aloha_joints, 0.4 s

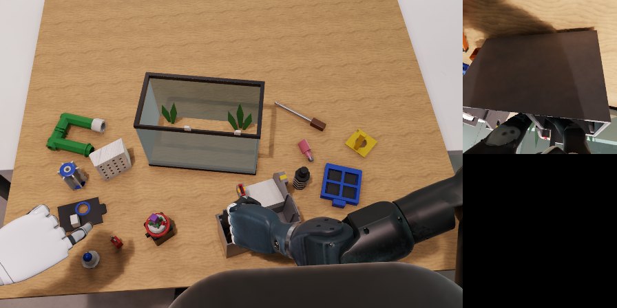R joints -77 -35 96 -34 -60 15 42, 366 -15 106, 64 -8 -77, -6 99 -15, 6, tips 11 101 171, 12 131 180, -3 97 122, -22 100 124, -41 101 123. L joints -101 101 -130 -37 44 3 22, 318 274 219, 53 -15 -83, 31 -88 35, 46, tips -10 90 176, -11 151 186, 4 98 123, 23 100 124, 41 103 123. Camera 109 34 886, 45 -2 -89, -5 -100 0
[-1.756, 1.768, -2.261, -0.651, 0.767, 0.047, 0.392, 0.47, -0.010, 0.090, 0.176, -0.011, 0.151, 0.186, 0.004, 0.098, 0.123, 0.023, 0.100, 0.124, 0.041, 0.103, 0.123, -1.350, -0.609, 1.670, -0.602, -1.054, 0.268, 0.741, 0.06, 0.011, 0.101, 0.171, 0.012, 0.131, 0.180, -0.003, 0.097, 0.122, -0.022, 0.100, 0.124, -0.041, 0.101, 0.123]

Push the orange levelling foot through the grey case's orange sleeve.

[-1.756, 1.768, -2.261, -0.651, 0.767, 0.047, 0.392, 0.52, -0.010, 0.091, 0.176, -0.011, 0.150, 0.186, 0.004, 0.098, 0.123, 0.023, 0.100, 0.124, 0.041, 0.103, 0.123, -1.340, -0.607, 1.673, -0.590, -1.064, 0.261, 0.730, 0.00, 0.011, 0.101, 0.172, 0.012, 0.131, 0.180, -0.003, 0.097, 0.122, -0.022, 0.100, 0.124, -0.041, 0.101, 0.123]
